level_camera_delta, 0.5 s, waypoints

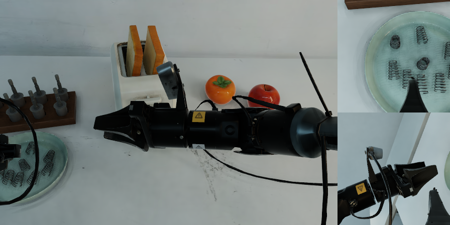R -90 321 311, -97 17 17, 22 90 37, 29. L -295 387 307, -6 78 62, 100 0 10, 48. Camera 507, 1 68 73, 100 -2 0

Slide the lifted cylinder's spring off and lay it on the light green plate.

R503499494502498500501 L498488496503500500501
